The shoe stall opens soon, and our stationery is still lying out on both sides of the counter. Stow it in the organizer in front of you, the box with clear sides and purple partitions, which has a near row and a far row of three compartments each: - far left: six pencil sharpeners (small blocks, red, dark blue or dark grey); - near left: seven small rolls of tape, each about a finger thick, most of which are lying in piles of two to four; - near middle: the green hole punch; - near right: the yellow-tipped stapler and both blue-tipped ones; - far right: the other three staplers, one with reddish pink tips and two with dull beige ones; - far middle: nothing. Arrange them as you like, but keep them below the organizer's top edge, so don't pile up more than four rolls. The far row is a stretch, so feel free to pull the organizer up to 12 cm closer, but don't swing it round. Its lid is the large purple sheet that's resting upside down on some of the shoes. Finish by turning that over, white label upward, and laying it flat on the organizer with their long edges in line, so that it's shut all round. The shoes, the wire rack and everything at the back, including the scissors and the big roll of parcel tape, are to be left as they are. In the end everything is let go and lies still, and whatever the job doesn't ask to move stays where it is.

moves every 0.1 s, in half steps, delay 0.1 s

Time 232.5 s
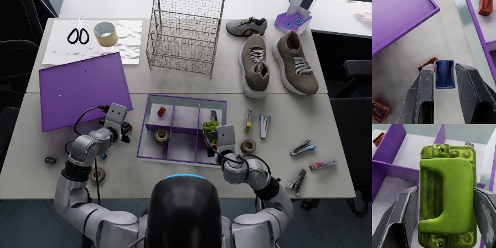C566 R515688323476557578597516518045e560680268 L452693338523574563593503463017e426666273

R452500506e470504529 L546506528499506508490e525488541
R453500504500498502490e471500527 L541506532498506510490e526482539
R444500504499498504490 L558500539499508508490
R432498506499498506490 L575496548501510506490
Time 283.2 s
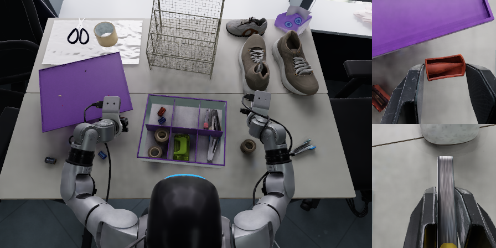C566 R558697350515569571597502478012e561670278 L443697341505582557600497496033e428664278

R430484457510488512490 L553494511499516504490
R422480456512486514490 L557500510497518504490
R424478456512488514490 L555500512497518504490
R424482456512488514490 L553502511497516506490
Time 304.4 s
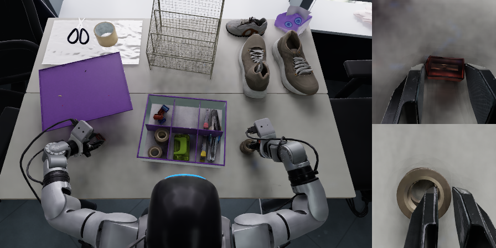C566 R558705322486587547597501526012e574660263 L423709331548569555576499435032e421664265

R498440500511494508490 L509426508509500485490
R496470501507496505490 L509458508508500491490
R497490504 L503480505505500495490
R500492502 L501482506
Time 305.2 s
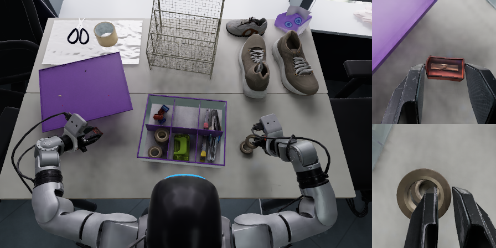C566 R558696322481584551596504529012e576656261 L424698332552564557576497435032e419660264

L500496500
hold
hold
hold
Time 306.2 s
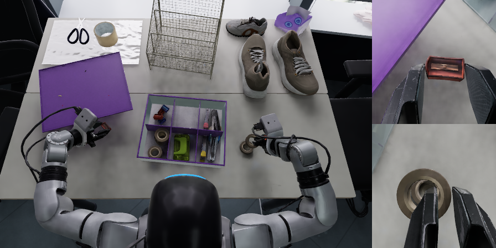C566 R558696322481584551596504529011e576656261 L434695336552565555573500432032e419659266

L578502520492508509490
L578506520492506511490
Re502488498 L573506521494506513490
Re502486498 L571506521494506513490
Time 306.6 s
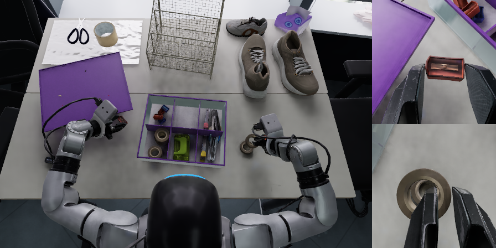C566 R558696322481584551596504529011e576656261 L447693340552568552570501428032e422659271

L571506523496506513490
R498502502 L571508523495504515490
L569508522497504516490
L569506524497504516490
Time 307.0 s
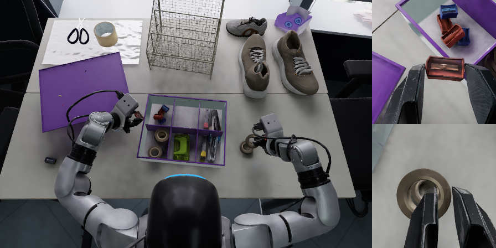C566 R558696322481584551596504529011e576654261 L462693344550573547566503425032e428660281

L570506527499504516490
L564506528499502516490
L558506526499500516490
L558504526499502516490
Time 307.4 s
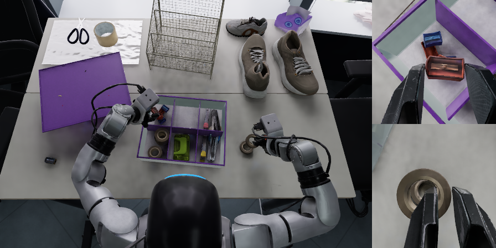C566 R558696322481584551596504529011e576654261 L474693348547576545564506423032e436660288

L537526519497500516490
L512548510497498516490
L499556506498496514490
L503552507500500512490
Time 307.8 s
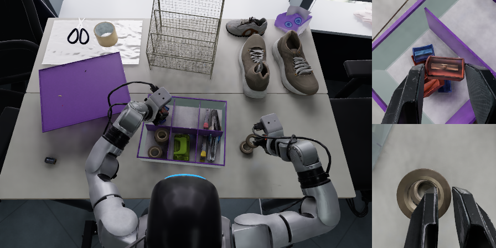C566 R558696322481584551596504529011e576654261 L480700350541581542564508423032e444661292

L505548507500500512490
L505546507500500512490
L503528507501500508514
L501512506503502507509
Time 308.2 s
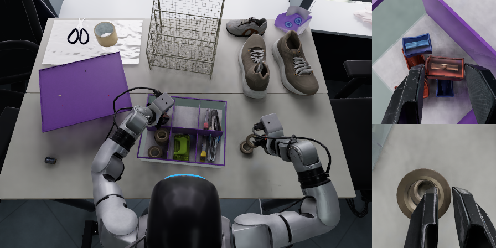C566 R558696322481584551596504529011e576654261 L480707350538583541564508424033e446664292

L502504502501502506506
L506500501503504505500
L506500501501502504500
L508500501501504504500
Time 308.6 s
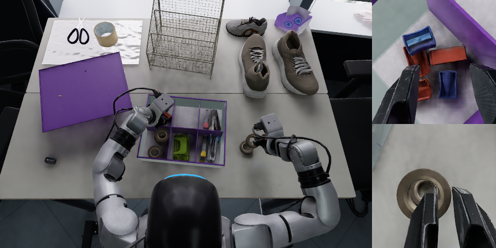C566 R558696322481584551596504529011e576654261 L480708351537583542564510424041e446664292

R469498501502492502490 L504500501
R439496501503484505490
R417496500505478507490
R414500495503476507490 L502476500502502498500
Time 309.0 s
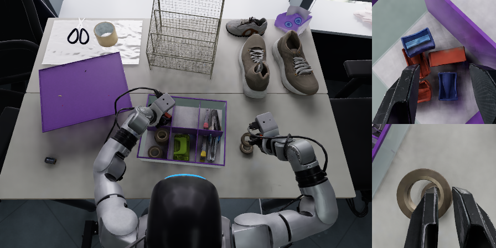C566 R552694323476582552594505534011e576656262 L480708351536583542563511423041e447664292

R414500495505476507490 L502454500505502495500
R414498495505478507490 L502438500506502491500
R414498495505478507490 L498428498506500489500
R412498495503476507490 L493424495506498487500
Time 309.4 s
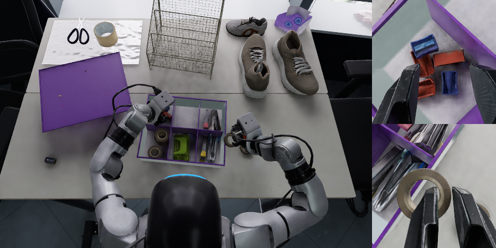C566 R535693323465578552587508548011e573660268 L479700351538582544563512423041e444661292

R414500495503476505490 L489422492506498487500
R414502493503476505490 L475448490506490487500
R414504493503478505490 L460472485506480487500
R414502491504478503490 L450488483509476485500
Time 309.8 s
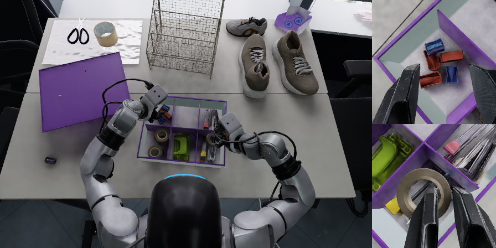C566 R520693323455575548580509560011e567663274 L474692349539578549568511427041e438660289

R414502493502478500490 L444490482511474486500
R414504491500480498490 L442490484511474486500
R416506491499482496490 L442490486511474486500
R419508490497482493490 L440488485513474486500e477534455
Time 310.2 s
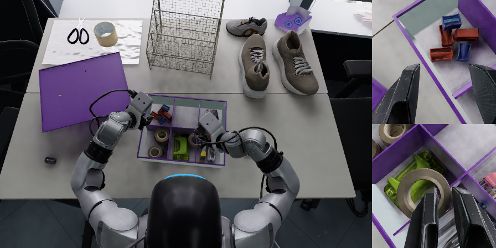C566 R505692323449574545572508569011e560665282 L464694345536574557579509440041e432666281

R417508489499480494490 L438490485513472486500e480534452
R419510490499480494490 L435490489514472488500
R418510492499482494490 L431490488514470490505
R420508494501482492490 L432490484512472490505
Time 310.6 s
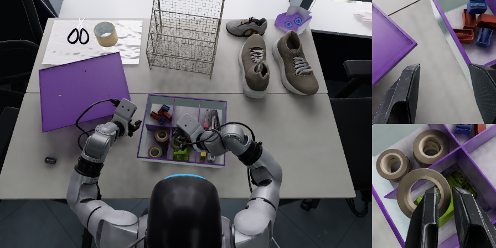C566 R492692322446575538565507576011e551665288 L454695342531569565588506452041e429671274

R422508494501482492490 L436488483512472488500
R428506495501484494490 L432490480512472488500
R432506494501486494490 L427492477514468488500
R448504495503490496490 L440492481512474490500
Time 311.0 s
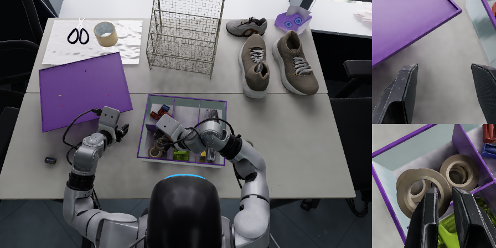C566 R477693321446577533557505582011e539663292 L441696337521564574596502471045e427675264

R468526496498494489490 L443490480507470493500
R484548497493498483490 L435494476503464496500
R489556496491498480490 L427502465498458498500
R491554494491498480490 L423504462498456498500
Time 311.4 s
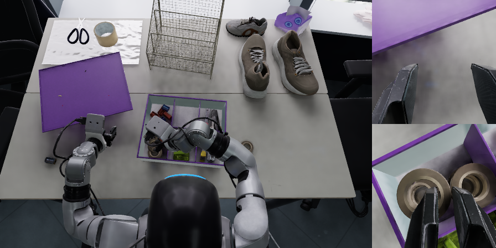C566 R474700321452583529556504583011e533663293 L430696333507561579600500492045e428679259

R492532497496498487514 L424504458498456498500
R494512499501498492507 L424504458496456499500
R490500496 L424504456496456499500
R494498499 L425506454496456499500
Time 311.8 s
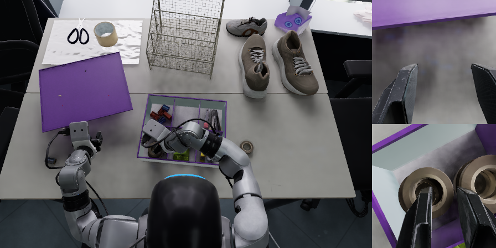C566 R474704320456586526556504583019e530663293 L419696328488562578599499516045e430682256

R496468499509496508500 L429504455496458499500
R498436500511496516500 L433506456496460499500
R496434497509496518500e528484505 L451504467496470501500e495498485
R514444492503492515504 L451506467496472501500e491494484
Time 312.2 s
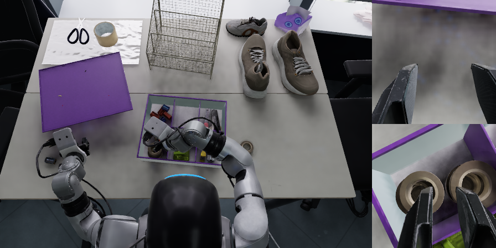C566 R475698322452582531556502583018e533662294 L407697321470563571592499540045e432684256

R535446496502492513500 L453506469496472497500
R536456494500492510500 L456504474498474498500
R542474493495490505509 L458506472496474497500
R554490495494492501509 L455508468496474499500
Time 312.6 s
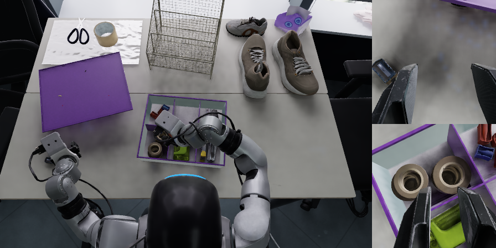C566 R482691323447579531555504583023e542658294 L399697317459564565584499555045e432684255

R571498502494494497505 L453508465496472499500e492494488
R571502500492492497509 L449508465494470501500e488492486
R571504502492492497509 L453506469496470499500
R573506503493494495505 L452502471498472500500
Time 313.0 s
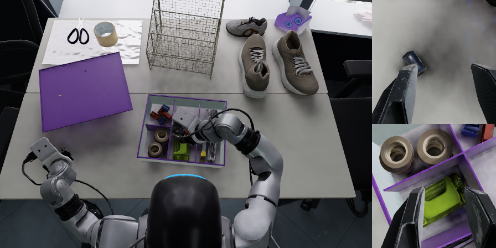C566 R495690324448581526553507584034e551655291 L391699311448566555573500569045e432684255

R571508500493494495509e549468474 L467500480500482500500
R573508501492492497508e545468473 L482500487498492502500
R571508502494492497505 L491496492
R569510500497496495500 L493496495
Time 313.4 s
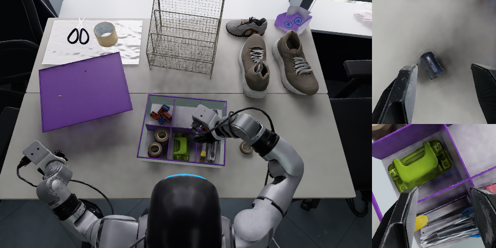C566 R510691325450584522552509585044e560650286 L387699309445567550566498575045e431683255

R573510501497500493500 L493494495e489492484
R573510499497502493500 L495496495e487490483
R576514497497502493500
R578514495499504494500 L506500503
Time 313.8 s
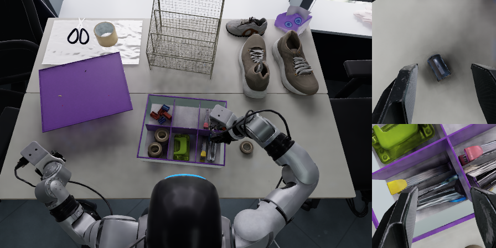C566 R525693324454586520554509584044e567647280 L386699308443566549565500576045e430682254

R578514495499504494500
R576514495499504492500
R576514495499504492500
R574514497499506494500
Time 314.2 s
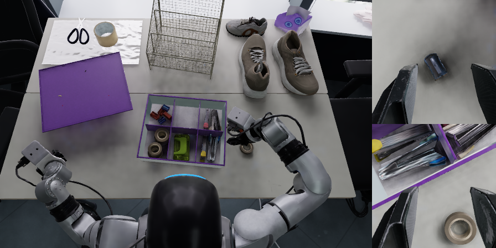C566 R539695323459589521557507582044e571645275 L386699308443566549565500576045e430682254

R551510499
R543508497499502496500
R539508497499502496500
R541508497499504496500 Le494494491
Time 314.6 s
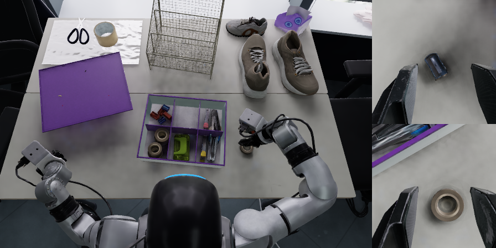C566 R547696323461589522558506581044e572645272 L386699308443566549565500576045e429682253

R535508498 Le494494491
R529506497499502496500
R525506498
R523506498498502498500
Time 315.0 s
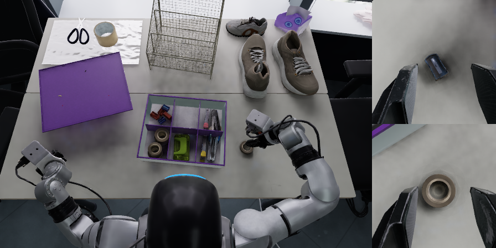C566 R553697323463590522559505580044e573644271 L386698308443566549565501576045e429681252

R523504498498504498500
R523504498
R521506498
R515506497
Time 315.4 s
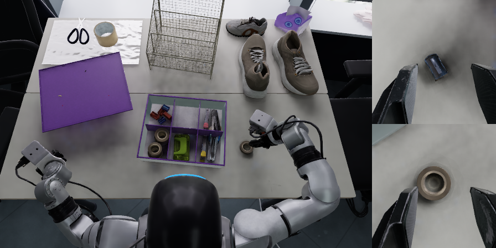C566 R555698323463590522560505580044e573644270 L386698308443566549565500576045e429681252

R511504498
R507502497
R506502499
R504502499
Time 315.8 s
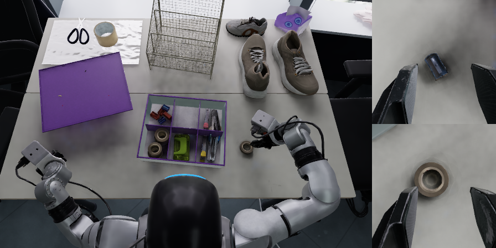C566 R556698322464590522560505580044e573644270 L386699308443566549565500576045e429681252

R504502499
hold
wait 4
R498514502502502498494 L494508501500484500500
R495528505504502499494 L489516502500470500500
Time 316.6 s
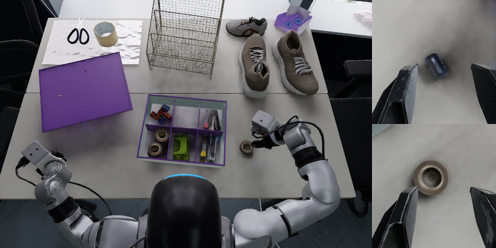C566 R557699322464591522561505579043e573645270 L386699308442566548564501577045e430682254

R490538508504500499488 L487520504500460500500
R483536513506498501491 L484524497498456500500
R488532512506500499491 L484524497498456500500
R492530509506502499495 L486524498498456502500
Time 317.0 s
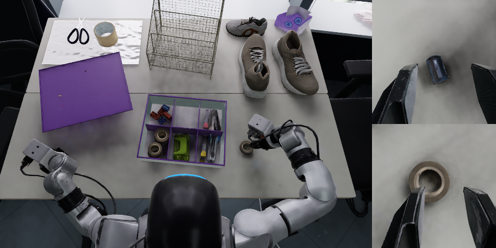C566 R556705323466591523561503579031e573648271 L384702310434566535546499589045e433684259

R491526506 L488526500496460501500
R491522505 L490528500498462502500
R493520505 L490538500498476502500
R493522503 L492548501498490502500
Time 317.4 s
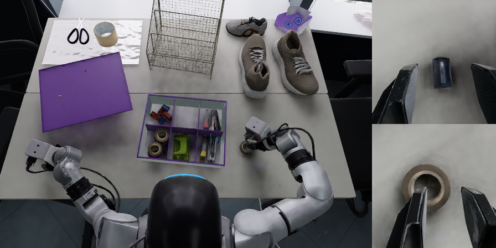C566 R555710324466591525562501579028e573650271 L382707309428567516521499598045e437684265

R495516503 L497534504
R497506504 L501516504
L505502507
R496500499 L505500507
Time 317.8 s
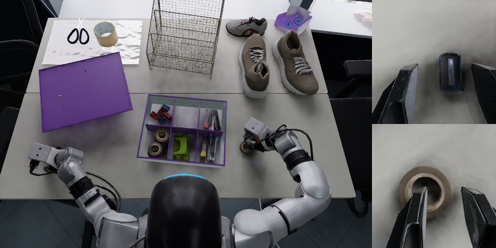C566 R555712324466591525562501578028e572651272 L381712309428567515520500598045e437685265

R496500501500498500472 L505500507500502502460
R496500501500498500472 L505500507500502502460
R498500502500498500486 L503498505500502502470
R498502500500498500490 L503498505500502502483
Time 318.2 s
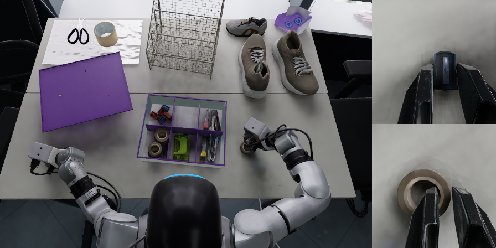C566 R555712324466591525562501579011e572651272 L381712309427567515520500598018e438685266

R498500500500500500490 L502500502500502500483
R498500500500500500490 L502500502500500500483
R496474499 L502476502502502502490
R498446500498502502490 L502452500
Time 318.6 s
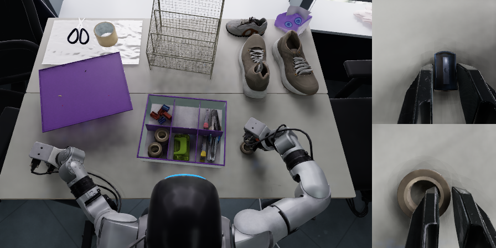C566 R555711324467591526562501579011e572650272 L381711310427566516521500598018e438685266

R494416501 L504426501504508511490
R494402501497504506490 L502410498509510516490
R494432499499504506490 L500436498508508512490
R498470498 L500468498503504505490
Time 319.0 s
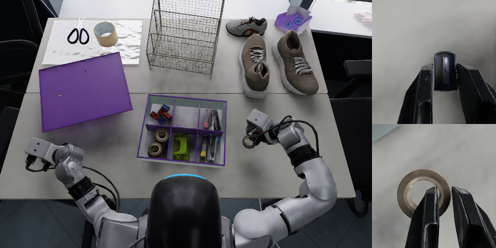C566 R554698325466591526562501578011e573645272 L382700310423561521525499597018e437685265

R498494498 L498494498
R500496500 L496496497
R500496500 L496496497
R500496500 L496498497
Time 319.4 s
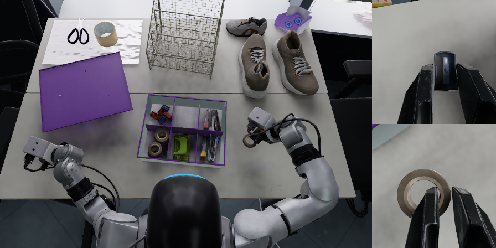C566 R554697325465590525563503578011e573644271 L382697310423560522527499596018e437684265

R500496500 L498500498
hold
hold
hold
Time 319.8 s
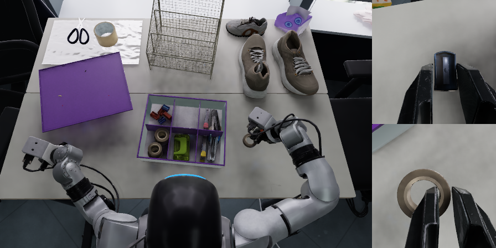C566 R554696325465590526563503577011e573644271 L382697310423560522526499596018e436684265

hold
R472496499500498502490
R441494498501496504490
R423492497501496506490
R414490495503494509490
R413488497503494509490
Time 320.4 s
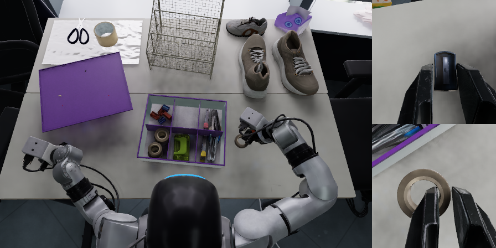C566 R543695324462589525562505578011e572645273 L382697310423560522526499596018e436684265

R418488496503494507490
R417488498503494507490
R418490496503496507490
R419490496503496509490
